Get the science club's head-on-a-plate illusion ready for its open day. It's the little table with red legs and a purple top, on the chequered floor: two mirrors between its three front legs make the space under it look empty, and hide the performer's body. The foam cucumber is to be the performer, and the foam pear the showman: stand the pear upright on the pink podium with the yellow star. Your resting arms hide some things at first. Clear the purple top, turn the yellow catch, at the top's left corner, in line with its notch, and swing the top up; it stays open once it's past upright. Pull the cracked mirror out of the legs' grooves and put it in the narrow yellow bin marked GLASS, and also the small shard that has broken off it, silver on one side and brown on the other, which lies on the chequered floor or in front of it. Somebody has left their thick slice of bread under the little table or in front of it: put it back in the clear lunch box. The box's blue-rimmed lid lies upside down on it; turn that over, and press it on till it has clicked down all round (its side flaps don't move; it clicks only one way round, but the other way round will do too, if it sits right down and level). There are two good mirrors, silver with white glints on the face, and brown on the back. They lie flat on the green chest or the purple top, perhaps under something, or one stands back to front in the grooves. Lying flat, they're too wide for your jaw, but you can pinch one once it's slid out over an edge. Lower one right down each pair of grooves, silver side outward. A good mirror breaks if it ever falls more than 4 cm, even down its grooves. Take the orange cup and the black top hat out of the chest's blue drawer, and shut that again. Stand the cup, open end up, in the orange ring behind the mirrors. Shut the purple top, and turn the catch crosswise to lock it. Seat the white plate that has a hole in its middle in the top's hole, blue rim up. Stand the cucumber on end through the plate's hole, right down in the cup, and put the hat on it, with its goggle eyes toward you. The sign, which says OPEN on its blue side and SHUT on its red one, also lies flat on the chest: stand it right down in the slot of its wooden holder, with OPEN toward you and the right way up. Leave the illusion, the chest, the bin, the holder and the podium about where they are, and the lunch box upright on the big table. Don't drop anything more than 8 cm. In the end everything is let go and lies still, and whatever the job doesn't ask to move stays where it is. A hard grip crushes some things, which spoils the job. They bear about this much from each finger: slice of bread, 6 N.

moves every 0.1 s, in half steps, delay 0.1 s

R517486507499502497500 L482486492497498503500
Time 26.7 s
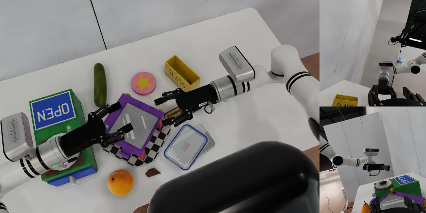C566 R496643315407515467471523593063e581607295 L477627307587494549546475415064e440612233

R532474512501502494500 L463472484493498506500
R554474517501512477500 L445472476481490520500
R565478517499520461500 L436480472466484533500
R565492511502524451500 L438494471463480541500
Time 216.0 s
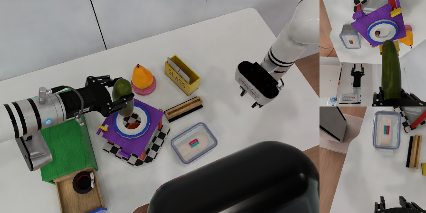C566 R561660334500600500440500580041e607569310 L478617318573544552443498582040e416594225

hold
hold
hold
hold
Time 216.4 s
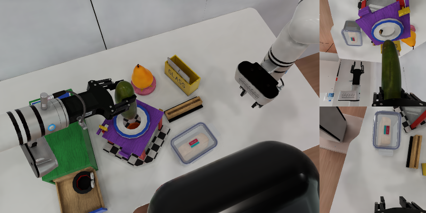C566 R561660334500600500440500580041e607569310 L479617317573542554440501580040e417597222

L502518501
L505534498502500501490
L506544496
L503544499
L500544500
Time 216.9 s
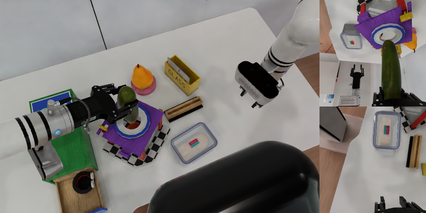C566 R561660334500600500440500580041e607569310 L479623317573542554441499580040e419600221

L501544498
L503544499
L502546501
L502548501
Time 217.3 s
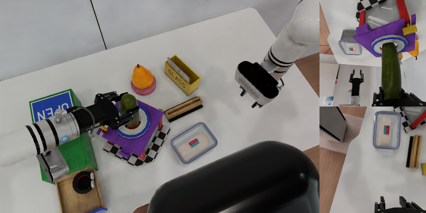C566 R561660334500600500440500580041e607569310 L479632317573542554441499580040e423603220

L501552498
L503552499
L503552499
L504548500
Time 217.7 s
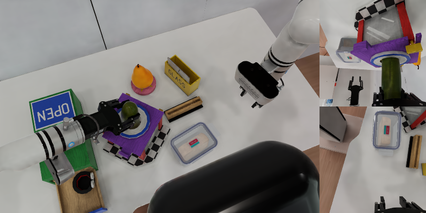C566 R561660334500600500440500580041e607569310 L479643317573542554440499580040e426606220

L503546499
L503526499
L505508498
L504500500
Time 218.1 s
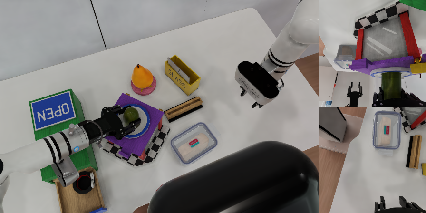C566 R561660334500600500440500580041e607569310 L479650317573542555440500580040e429608221

hold
L503504499
L503508499
L503510499
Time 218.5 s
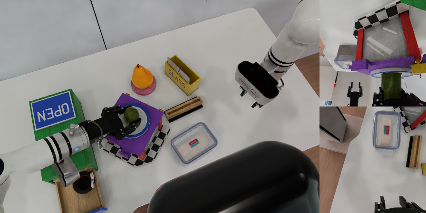C566 R561660334500600500440500580041e607569310 L479650317573542555440500580040e429608221

L503510499
L503508499
L503508499
L503510499
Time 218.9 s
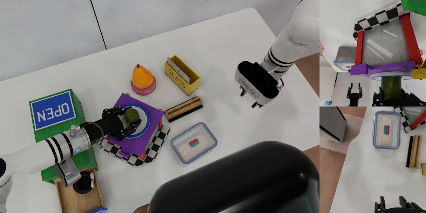C566 R561660334500600500440500580041e607569310 L479652317573541555440500580040e430609221

L500500500
L500500500500500500490
hold
hold
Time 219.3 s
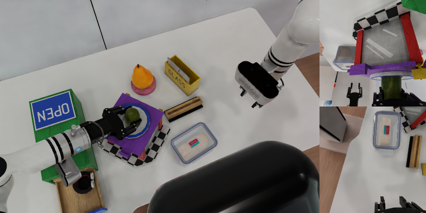C566 R561660334500600500440500580041e607569310 L479652317573541555440499580040e430609222

hold
hold
L501502498500500500523
L501500498500500500523
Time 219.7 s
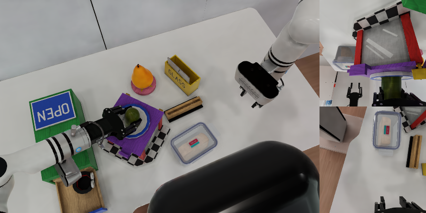C566 R561660334500600500440500580041e607569310 L479652317573541555440499580041e430609222

L499500497500500500518
hold
L484490487
L467480475
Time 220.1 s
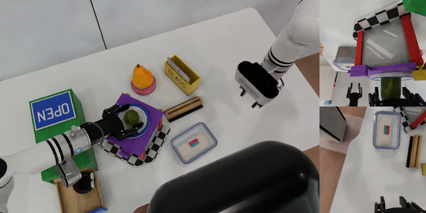C566 R561660334500600500440500580041e607569310 L479652317573541555440500580061e430609220

L448478458495498502492
L444478443488496503492
L454498426470486509477
L465516415456480512481
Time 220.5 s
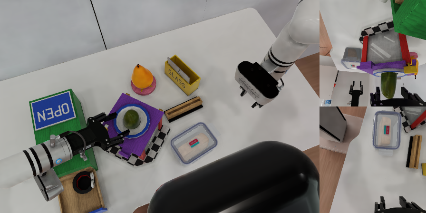C566 R561660334500600500440500580041e607569310 L470648308571545554437505578052e425605213

L471528409450478515472
L469530410449476517481
L471528425453476519489e472460473
L470528439453474519500
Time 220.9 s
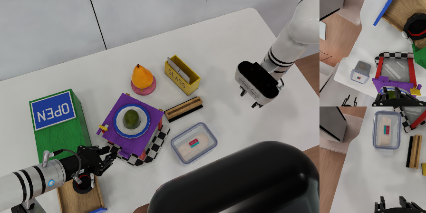C566 R561660334500600500440500580041e607569310 L465653290557569544423526559021e418597202

L473526451456472520500
L472524458458470521500
L471522466462468523500
L471522472463468525500
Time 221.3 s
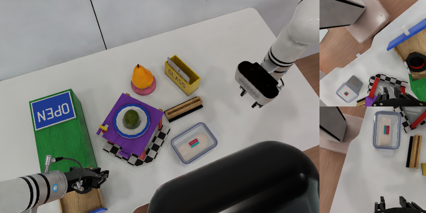C566 R561660334500600500440500580041e607569310 L460658280539588529409531528021e414592206

L470522489467466527500
L472520505470464529500
L475518513473466528500
L476518516473468528500
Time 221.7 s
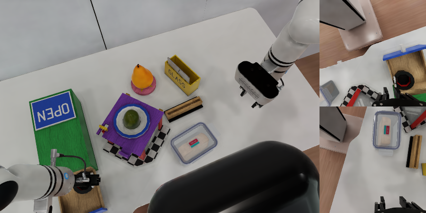C566 R561660334500600500440500580041e607569310 L453664277515598513401516494021e414592222

L484514513480476522500
L491508511485484515500
L496504505492492508500
L500500504
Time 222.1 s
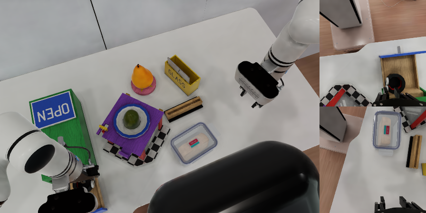C566 R561660334500600500440500580041e607569310 L450667278501600500403501476021e418593236

hold
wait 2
L500518500500504500500
L499538502500508500500
L500550500500506500500
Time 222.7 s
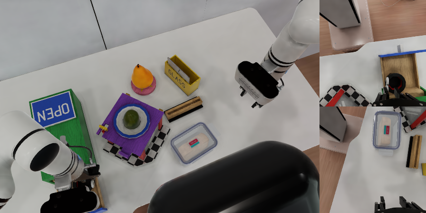C566 R561660334500600500440500580041e607569310 L449669279500600500402500478021e419594237

L502550501
L502540501
L502530501
L502516501501500498480
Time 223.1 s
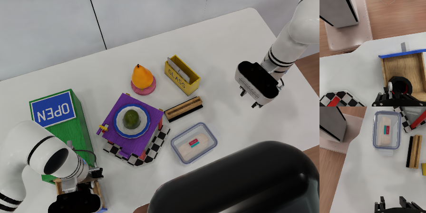C566 R561660334500600500440500580041e607569310 L449678279500600500402500480021e421597235

L502504501501500498480
L499500502500500500489
hold
hold
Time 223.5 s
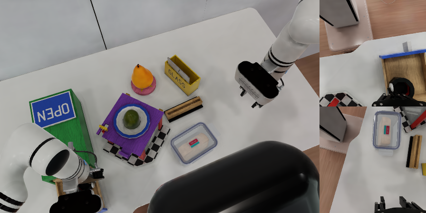C566 R561660334500600500440500580041e607569310 L450679279500600500402500480004e421597234

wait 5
R482494490497496512506 L504484491
R466488483494494524506 L507470483
R446482468492490540516 L505448483
R432476460489488550513 L502434486
R426474453488490554512 L509430489512504488497
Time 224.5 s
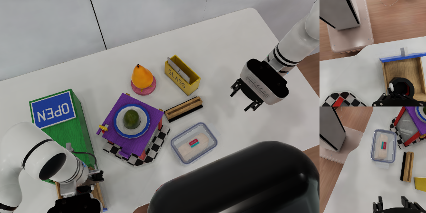C566 R551656330479598496435489575054e612570305 L451671276501600500402500480004e419596233

R424474454487488555505 L516434487521506476497
R421474451486488559500 L517448481525506467497
R417474449486490559500 L523456486530508461497
R415472448484488558500 L529460484533506458497
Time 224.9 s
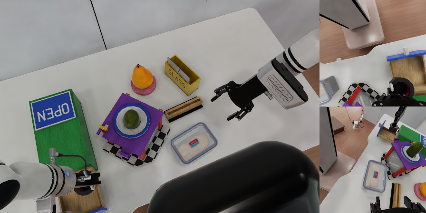C566 R535650321443581485435468569061e618578297 L456658275520597516403522489004e414592219

R415470448484486558500 L538460483533504458497
R413468450486486559500 L553460483532502457497
R414466448485486561500 L565458486533502458497
R413466450484486558500 L574454495536502457497
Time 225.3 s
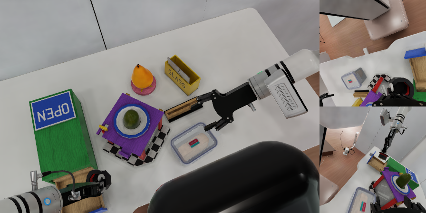C566 R519645312418550471445448566061e612593291 L465649273548580536413550505004e419593193

R415464450484486556500 L577452503534502456497
R428468460488488547500 L570454530536500457497
R444474467489490535500 L564458554538500457497
R468482482494494519500 L558460568537500459497
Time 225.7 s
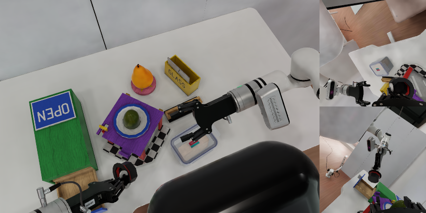C566 R506640304409517461460437566061e599604291 L480641276569551551431568525004e432600183

R486490492497498507500 L555460574535502459497
R497496501 L546466561529502467497
L538472544522502475497
L519484521510502487497
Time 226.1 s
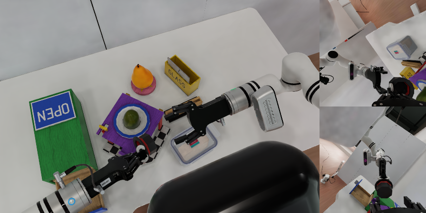C566 R503638303409511460462436567061e594606292 L489634289578520559448574543004e441610191

R496496498 L508492508
R496496498
hold
hold
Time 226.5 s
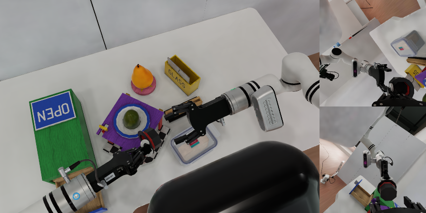C566 R503638303409511460462436567061e594606292 L490633291579516559452575545004e442611194

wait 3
R481502489
R462502482502502501500
R455506474
R454510476
R463508480
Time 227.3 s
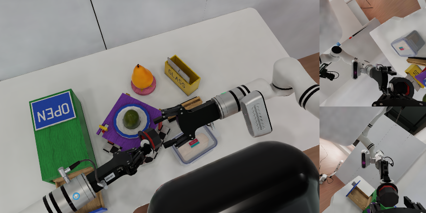C566 R495638300409510461464435567061e593608289 L491633291579516559452575545004e442611194

R472506484
R489506491500500500460
R498506495500500500460
R501504498501500498460
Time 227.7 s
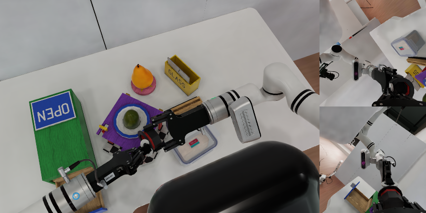C566 R490639297409510460464435567049e591609288 L490633291579516559452575545004e442611194

R502502501499500497460
R502502501500500500460
R503504499500500500460
hold
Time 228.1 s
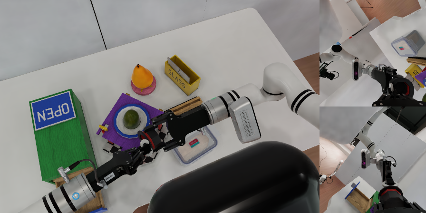C566 R490639297409511460463435567047e591609288 L490633291579516559452575545004e442611194

hold
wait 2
L500500500500500500518
L500500500500500500518
L500500500500500500514
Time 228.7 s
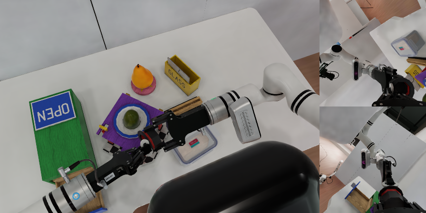C566 R490639297409511460463435567047e591610288 L490633291579516559452575545012e442611193

L498500499
L482496486
L464494473
L452494469
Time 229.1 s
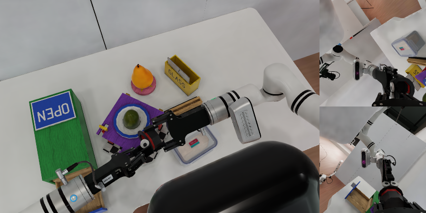C566 R490639297409511461463435567047e591609288 L489632289580515558452575546021e441611193

L453494467
R497494503509498495490 L458504467497496503500
R493488506516494489490 L460514467496492505500
R489476515530490480490 L450536455492486509500
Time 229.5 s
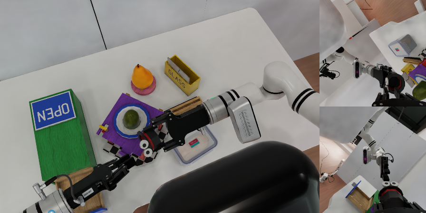C566 R490638297410514460461434565047e592608289 L480632282578517560450575544021e439607187

R488472519540486474490 L438554441487480514500
R485464524548484470490 L431564431482476516500
R485468524550484469490 L431564431482476516500
R483470525552482470490 L429566432484476517500
